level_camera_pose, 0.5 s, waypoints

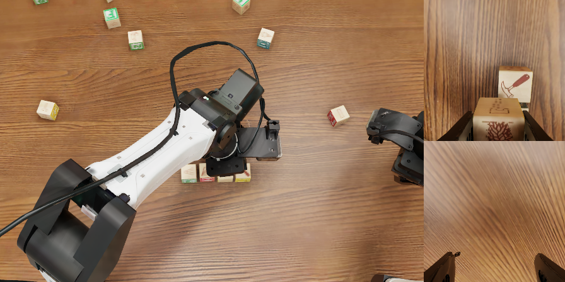R 339 757 226, 0 100 -1, 46 1 89, 62. L 41 823 254, 25 97 3, 6 2 -100, 30. Camera 890, 0 94 33, 100 0 0
R585689306500600499546501589062 L510706313525597503506502400030

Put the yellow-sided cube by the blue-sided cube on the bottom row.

R585689306500600499547501589062 L510709311526597500505499400018
